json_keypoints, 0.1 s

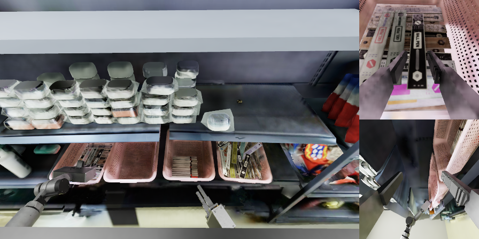R 435 -76 161, 87 48 2, 2 0 -100, 60. L 626 487 36, 72 -7 -69, -8 -100 2, 30. Base. Camera 141 0 871, 71 1 -70, 1 -100 0
{"right": {"points": [329.8, -134.1, 158.6, 434.1, -76.1, 200.6, 435.6, -75.7, 121.0]}, "left": {"points": [538.9, 496.1, 118.4, 623.6, 462.2, 36.4, 627.5, 512.5, 35.2]}, "base": [0.0, 0.0, 0.000]}

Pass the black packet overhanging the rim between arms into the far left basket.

{"right": {"points": [329.9, -134.1, 158.6, 434.0, -76.0, 201.0, 435.6, -75.8, 120.6]}, "left": {"points": [540.2, 496.0, 119.6, 625.5, 458.4, 38.6, 629.9, 516.1, 37.2]}}
